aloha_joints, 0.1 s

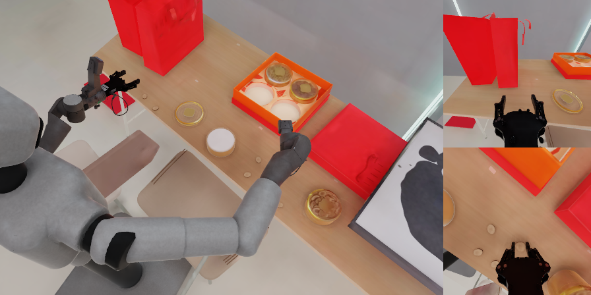R joints 59 49 -64 -52 24 53 48, 532 -439 14, 20 9 -98, 42 -91 0, 29. L joints 1 9 2 -103 -7 26 -6, 569 231 134, 96 -16 -25, -16 -99 1, 70. Camera -52 -515 1096, 45 25 -86, 47 -88 0
[0.021, 0.165, 0.028, -1.799, -0.128, 0.456, -0.107, 1.00, 1.022, 0.864, -1.113, -0.903, 0.420, 0.926, 0.832, 0.41]

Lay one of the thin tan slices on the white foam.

[0.021, 0.165, 0.028, -1.799, -0.128, 0.456, -0.107, 1.00, 1.027, 0.871, -1.115, -0.928, 0.420, 0.952, 0.833, 0.34]
